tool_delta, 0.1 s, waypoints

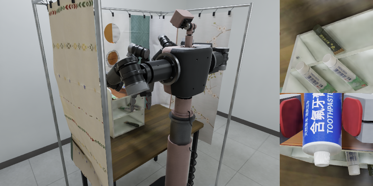R -82 413 1306, -64 72 26, 64 32 70, 33. L 0 531 1135, -8 96 28, -97 0 -26, 106. Camera 805, 0 34 94, 100 0 0

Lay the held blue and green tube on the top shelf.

R499500505500500500501 L501500501500500500499
